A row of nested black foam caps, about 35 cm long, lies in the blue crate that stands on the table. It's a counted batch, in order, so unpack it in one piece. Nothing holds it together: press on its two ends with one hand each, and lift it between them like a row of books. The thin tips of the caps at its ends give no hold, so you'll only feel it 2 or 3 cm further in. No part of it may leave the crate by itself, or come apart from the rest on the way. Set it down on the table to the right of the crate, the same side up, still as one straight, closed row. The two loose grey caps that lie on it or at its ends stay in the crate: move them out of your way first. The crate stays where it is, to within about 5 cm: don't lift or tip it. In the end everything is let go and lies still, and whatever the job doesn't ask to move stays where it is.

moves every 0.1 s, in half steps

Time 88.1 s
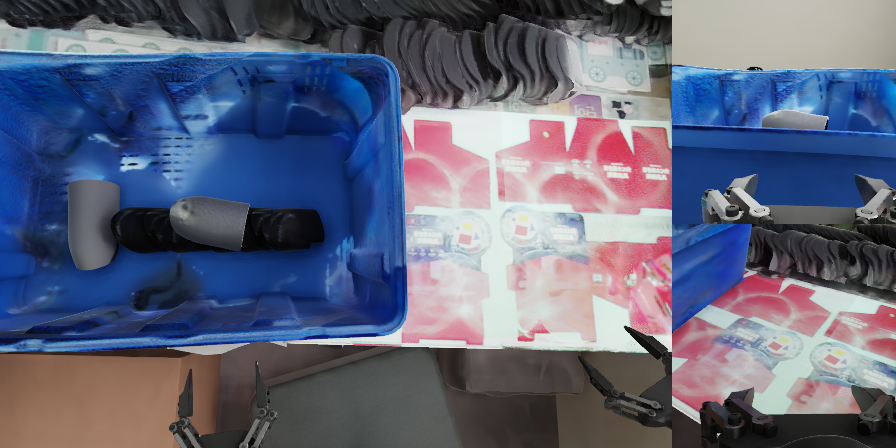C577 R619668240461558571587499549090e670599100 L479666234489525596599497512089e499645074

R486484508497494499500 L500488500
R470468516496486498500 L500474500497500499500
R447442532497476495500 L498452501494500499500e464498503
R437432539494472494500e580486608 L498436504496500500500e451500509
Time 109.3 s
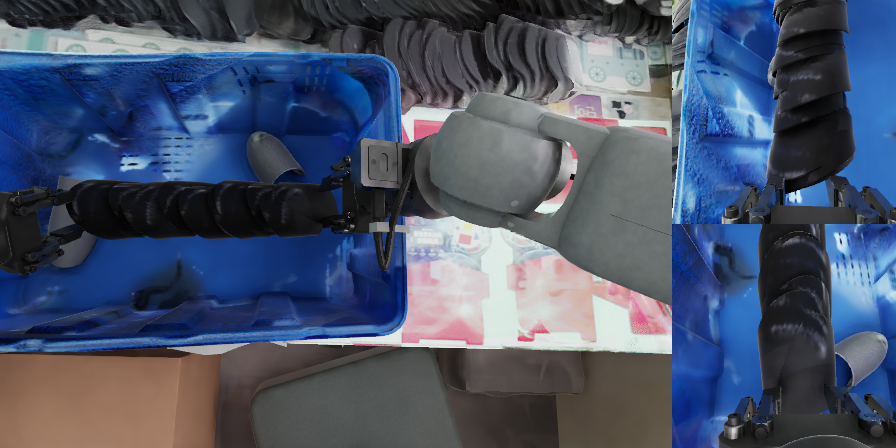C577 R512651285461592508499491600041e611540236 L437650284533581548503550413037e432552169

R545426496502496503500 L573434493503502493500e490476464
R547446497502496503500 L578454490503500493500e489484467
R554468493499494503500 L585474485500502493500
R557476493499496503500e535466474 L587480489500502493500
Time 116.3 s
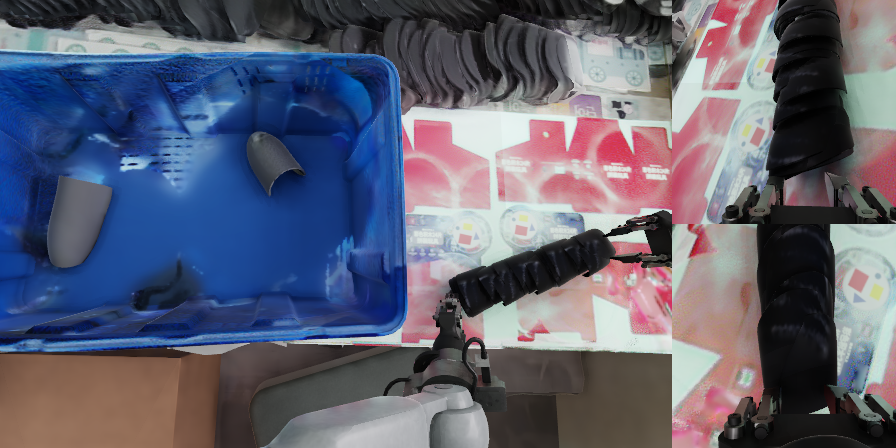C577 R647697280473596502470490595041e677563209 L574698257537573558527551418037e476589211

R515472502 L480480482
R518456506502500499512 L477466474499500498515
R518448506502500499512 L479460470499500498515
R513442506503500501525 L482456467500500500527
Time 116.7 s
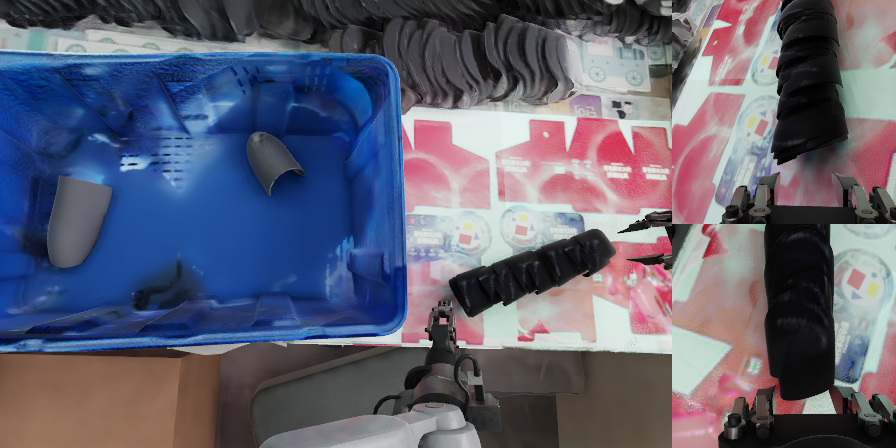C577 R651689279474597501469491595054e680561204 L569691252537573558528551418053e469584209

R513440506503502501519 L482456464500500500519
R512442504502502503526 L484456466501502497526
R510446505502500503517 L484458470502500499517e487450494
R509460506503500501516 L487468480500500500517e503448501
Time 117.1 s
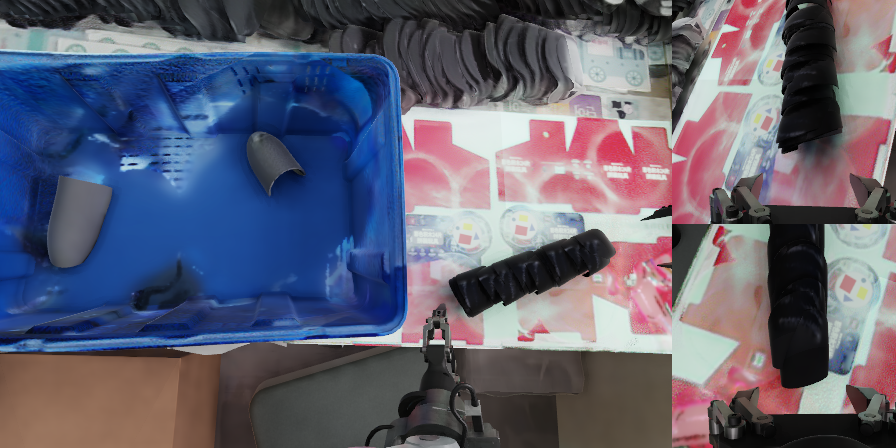C577 R654678279473596501470491595083e683560198 L565683246537573558528551419083e464578207

R506470506503500501509 L494478483500502500509
R501486502501500502505 L495492491500500500505
R498496501 L497498495
Le506490501
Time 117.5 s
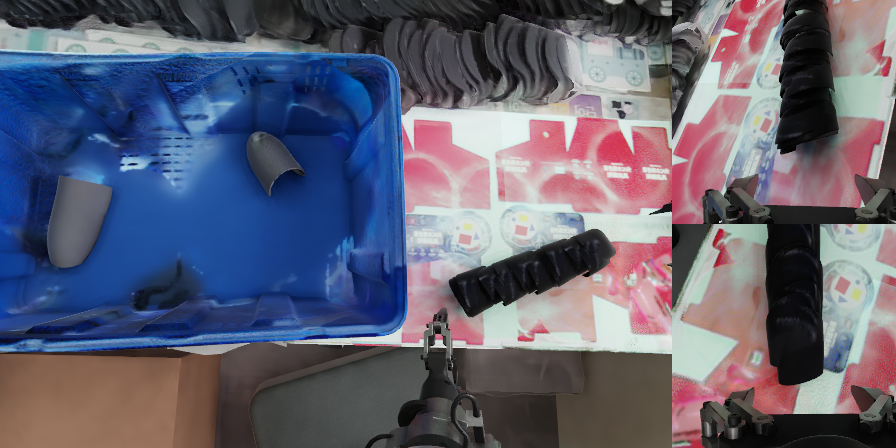C577 R654676279473596502469490595089e684560197 L564681244537573558528550418089e464574207

Le507490503
hold
hold
hold
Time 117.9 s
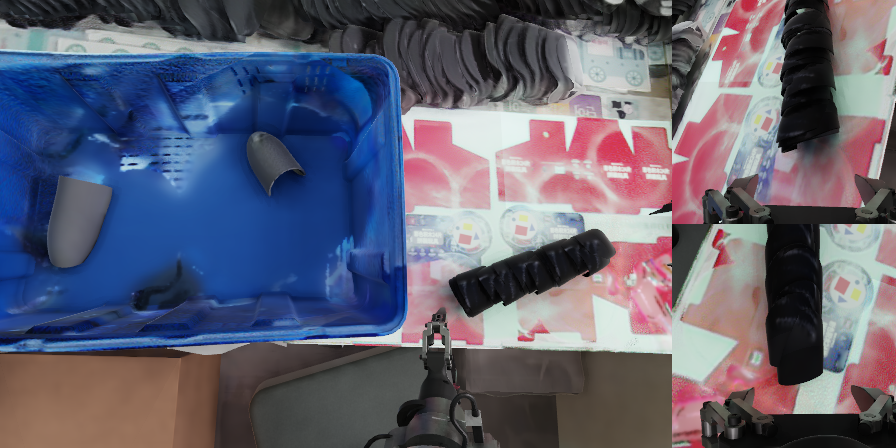C577 R654676279473596502470490595089e684560196 L564681244537573558528551418089e465573207

hold
hold
hold
hold
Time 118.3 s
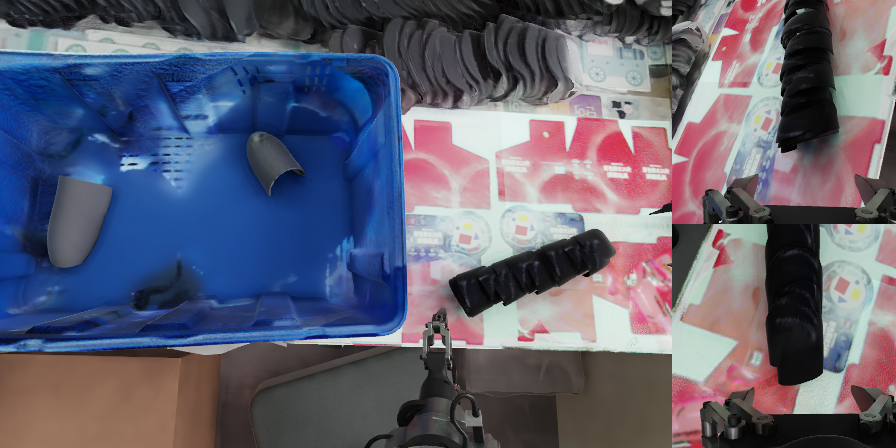C577 R654676279473596502470490595089e684560196 L564681244537573558528551418089e465573207

hold
hold
hold
hold
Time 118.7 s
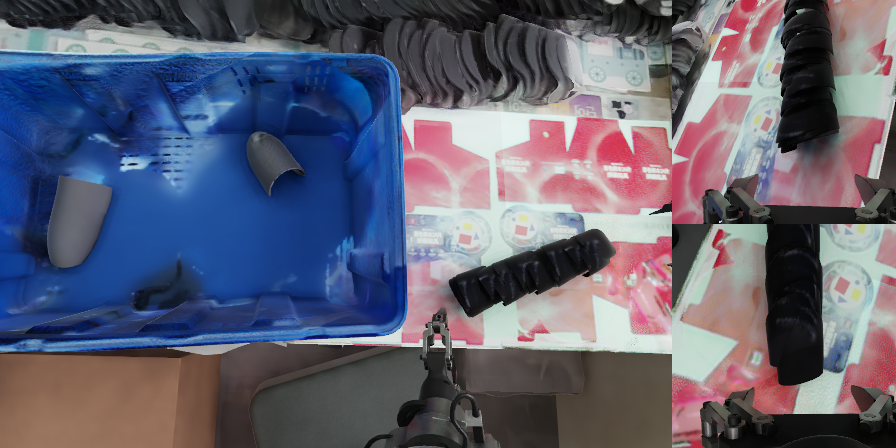C577 R654676279473596502470490595089e684560196 L564681244537573558528551418089e465573207

hold
hold
hold
hold
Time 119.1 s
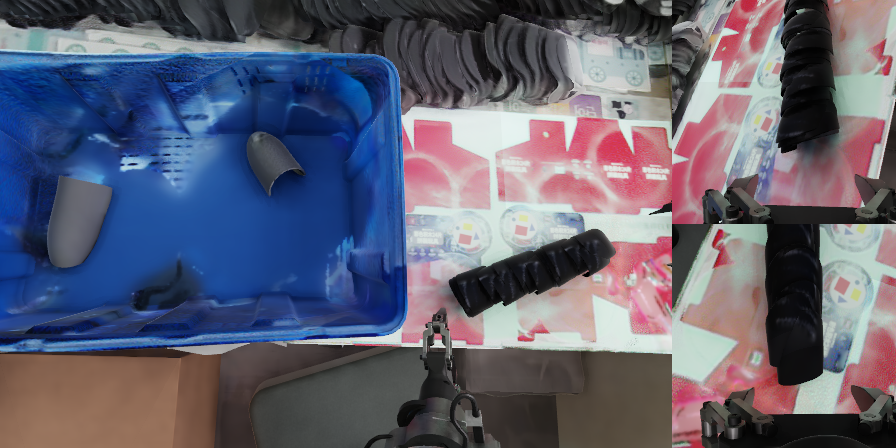C577 R654676279473596502470490595089e684560196 L564681244537573558528551418089e465573207

done
